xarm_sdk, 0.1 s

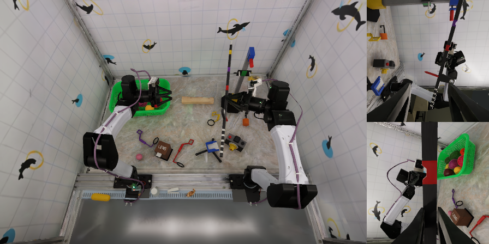R 269 -164 362, 45 87 -21, 18 -31 -93, 13. L 331 93 311, 6 -100 -5, -3 -5 100, 41. Camera -177 1 945, 50 4 -87, 1 -100 -4
right.set_servo_cartesian([269.0, -164.5, 361.7, -102.5, -17.5, -23.4])
right.set_gripper_position(119)
left.set_servo_cartesian([331.1, 93.3, 311.3, 92.8, -2.1, 3.1])
left.set_gripper_position(361)

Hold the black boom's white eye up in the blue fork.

right.set_servo_cartesian([256.9, -131.9, 368.8, -96.5, -16.4, -16.7])
right.set_gripper_position(0)
left.set_servo_cartesian([331.0, 93.3, 311.2, 92.9, -2.0, 3.2])
left.set_gripper_position(352)
